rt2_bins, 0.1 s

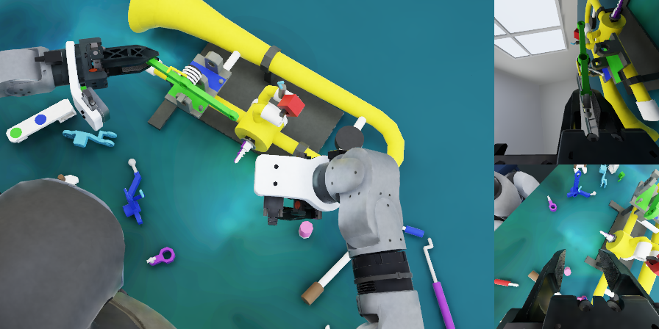R 268 -100 142, -7 60 -80, 93 34 17, 47. L 366 125 179, 57 -81 -13, 1 17 -99, 14. Camera 6 -175 949, 33 14 -93, 40 -92 0

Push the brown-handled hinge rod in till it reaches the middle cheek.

0 125 123 123 119 122 138 105 128 128 128 128 128 128 255
